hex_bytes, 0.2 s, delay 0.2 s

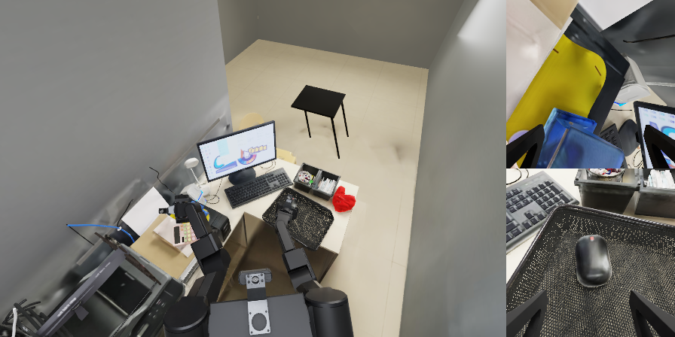R 168 1194 740, 28 60 75, 94 0 -35, 73. L -398 1058 659, -26 80 54, -6 -57 82, 91. Camera 1316, -2 75 66, 100 3 0

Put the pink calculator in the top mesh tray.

8008008008008008004277F97DF82780681981914D
